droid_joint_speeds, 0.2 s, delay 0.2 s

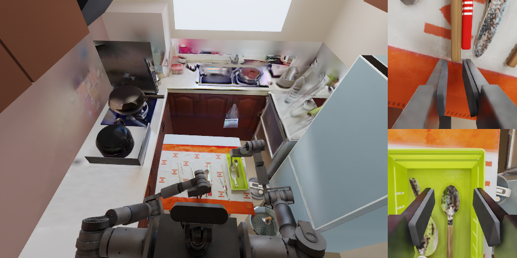R joints 151 -81 -108 -57 20 95 6, 666 -294 80, 35 2 -94, 8 -100 1, 34. L joints -117 -112 158 -82 -23 110 -92, 357 -5 23, -7 -2 -100, 27 -96 0, 13. Camera -110 5 1261, 66 3 -75, 5 -100 0

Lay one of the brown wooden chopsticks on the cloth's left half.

[0.00, 0.00, -0.01, -0.01, 0.00, 0.01, -0.01, 0.59, -0.01, 0.01, -0.01, 0.01, 0.00, -0.02, 0.03, 0.85]
